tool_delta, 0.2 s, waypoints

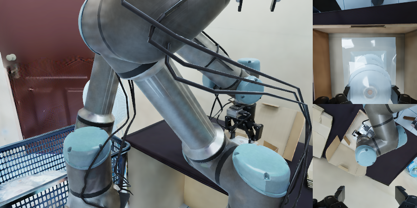R 301 -61 729, 9 88 46, -97 -1 22, 87. L 329 411 766, 5 100 5, -63 0 77, 70. Camera 498, 0 31 95, 100 0 0

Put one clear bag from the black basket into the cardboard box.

R500500500 L504500539500500500461
